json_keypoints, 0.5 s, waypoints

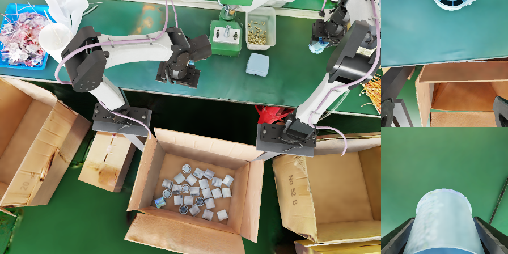R 337 -382 834, -1 0 -100, 0 -100 0, 51. L 125 107 823, -2 2 -100, -8 -100 -2, 88. Camera -252 17 1702, 24 3 -97, 13 -99 0
{"right": {"points": [338.1, -382.9, 954.0, 337.1, -346.9, 834.2, 336.8, -418.0, 833.9]}, "left": {"points": [127.3, 104.6, 942.6, 120.7, 53.7, 821.6, 129.1, 160.9, 823.8]}}

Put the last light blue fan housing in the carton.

{"right": {"points": [338.0, -382.9, 953.7, 336.8, -360.0, 833.8, 336.9, -404.8, 833.6]}, "left": {"points": [225.2, 89.6, 959.8, 223.2, 36.1, 839.3, 224.2, 145.1, 840.2]}}
